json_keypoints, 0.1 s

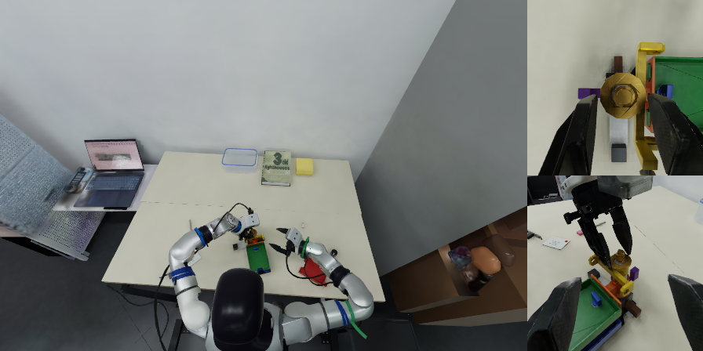R 291 -84 193, 42 87 -26, 90 -43 0, 60. L 337 16 132, 15 -47 -87, -96 -27 -2, 34. Camera -48 -63 1021, 62 3 -79, 2 -100 -2
{"right": {"points": [240.8, -188.1, 224.6, 254.7, -66.3, 193.6, 326.8, -100.8, 193.2]}, "left": {"points": [318.4, 73.1, 236.3, 310.9, 9.0, 131.6, 362.9, 23.4, 133.0]}}

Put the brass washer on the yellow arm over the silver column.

{"right": {"points": [241.0, -188.2, 224.5, 254.4, -66.2, 193.6, 327.1, -100.9, 193.2]}, "left": {"points": [318.5, 74.1, 235.1, 305.1, 8.4, 130.3, 368.5, 26.1, 131.8]}}
